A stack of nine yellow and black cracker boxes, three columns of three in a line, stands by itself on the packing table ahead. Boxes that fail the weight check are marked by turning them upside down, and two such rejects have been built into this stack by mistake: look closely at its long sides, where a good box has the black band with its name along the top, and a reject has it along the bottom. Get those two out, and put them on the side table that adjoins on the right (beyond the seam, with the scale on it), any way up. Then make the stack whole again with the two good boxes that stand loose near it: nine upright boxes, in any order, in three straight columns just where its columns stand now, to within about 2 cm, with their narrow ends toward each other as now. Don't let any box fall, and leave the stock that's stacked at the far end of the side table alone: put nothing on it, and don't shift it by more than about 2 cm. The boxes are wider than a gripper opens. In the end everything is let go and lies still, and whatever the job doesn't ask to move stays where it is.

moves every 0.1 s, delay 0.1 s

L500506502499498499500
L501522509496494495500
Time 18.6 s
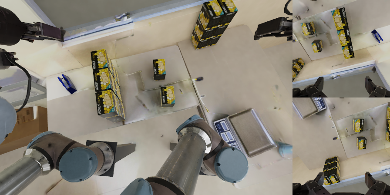C573 R585589323501588548400497507088 L421585324504587549400502505088

L501548517490486490500
L499579525484477484500
L494611529478467478500
L486640526473457472500
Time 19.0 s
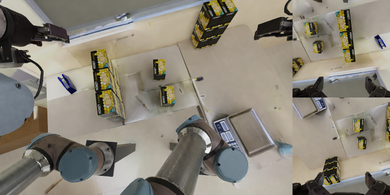C573 R585589323501588548400497507088 L422595327506590544401509495088

L486616518478464477500
L479631508475457473500
L474643493472451470500
L478615490477460475500
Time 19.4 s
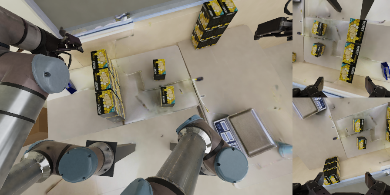C573 R585589323501588548400497507088 L418626333514595528412525460088

L475627476473453471500
L475630460470448469500
L481602464476457475500
L483604450473452472500
